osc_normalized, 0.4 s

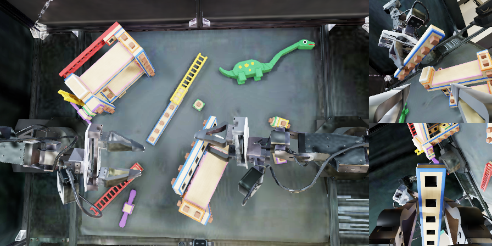R 12 0 292, 6 97 -24, -51 -18 -84, 30. L -33 139 314, -10 -97 -24, -84 21 -50, 54. Camera -6 5 862, 10 6 -99, 0 -100 -6

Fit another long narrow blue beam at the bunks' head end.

[-0.294, 0.022, 0.048, 0.197, -0.028, 0.072, 1.00, -0.106, -0.108, 0.030, -0.147, -0.161, -0.089, -0.78]
